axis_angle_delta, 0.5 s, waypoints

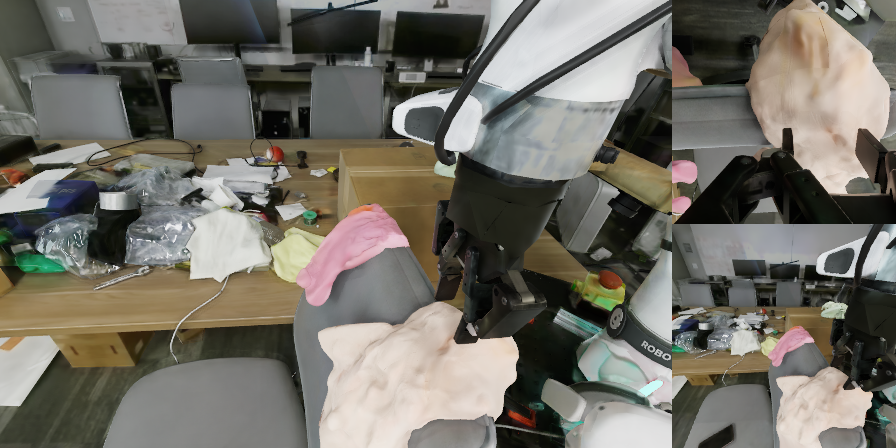R 291 255 406, 1 0 -100, -56 83 0, 50. Camera 303 507 665, 37 -73 -58, -88 -47 3

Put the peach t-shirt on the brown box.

position: -0.2 0.3 -1.9; rotation: 0.08 0.90 -0.44 0.6
